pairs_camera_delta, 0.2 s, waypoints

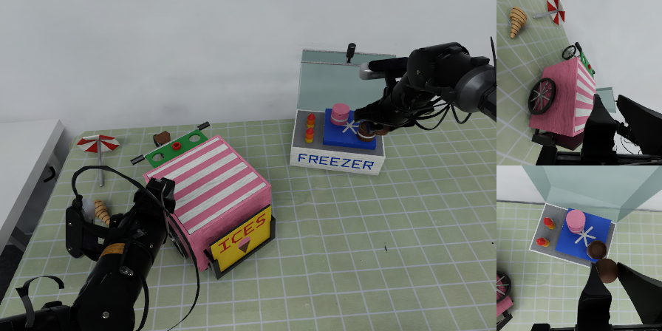R 275 -83 671, 0 27 96, 99 -10 2, 39. L -130 45 496, 10 -51 86, 32 -80 -51, 32. Camera 606, -5 -66 -75

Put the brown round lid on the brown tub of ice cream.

R: position x=-3 y=+0 z=+2 rotation rx=-0.9 ry=-0.2 rz=+0.2 grip=-5 | L: position x=+0 y=+0 z=+0 rotation rx=+0.4 ry=+0.3 rz=+0.2 grip=+1
